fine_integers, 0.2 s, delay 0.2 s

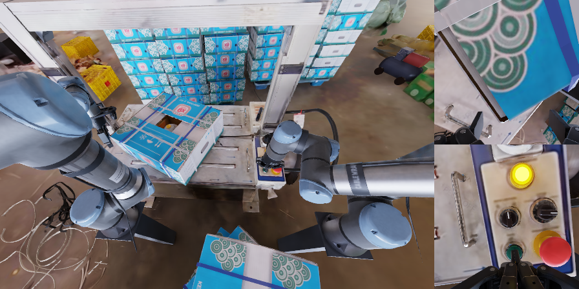R 257 -189 72, 9 0 -100, -14 -99 -1, 0. L 333 613 143, -20 -3 -98, -77 -61 18, 88. Camera -115 3 757, 59 7 -80, 7 -100 -4
25670,-18876,7178,-31230,2201,-1424,1,33301,61264,14327,27111,-13211,-2610,8752

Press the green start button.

25707,-18913,6619,-31260,2189,-1416,0,33314,61271,14350,27108,-13208,-2613,8755
